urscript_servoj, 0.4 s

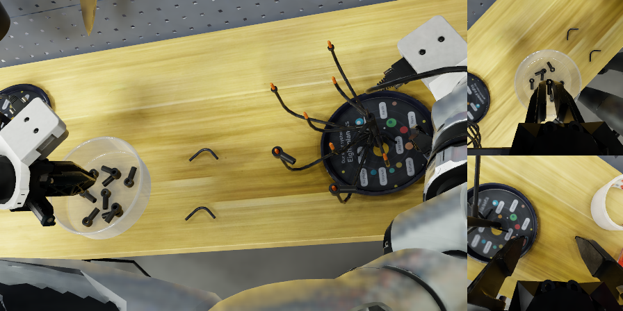R joints -44 -19 17 55 -2 24 28, 332 -162 16, 43 24 -87, 59 -80 7, 82. L joints -9 53 -14 11 -17 27 -39, 234 239 58, 37 -32 -87, -63 -78 1, 10. Camera -15 -215 697, 37 37 -85, 15 -93 -33
servoj([-0.7695, -0.3262, 0.3032, 0.9655, -0.0429, 0.4146, 0.4903]) # right
rq_move(0) # right
servoj([-0.1657, 0.9283, -0.2478, 0.1993, -0.2903, 0.4688, -0.6803]) # left
rq_move(225) # left

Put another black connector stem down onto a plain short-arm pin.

servoj([-0.7693, -0.3226, 0.3052, 0.9672, -0.0445, 0.4346, 0.4862]) # right
servoj([-0.2504, 0.8782, -0.2867, 0.0115, -0.3058, 0.7212, -0.6008]) # left
rq_move(244) # left
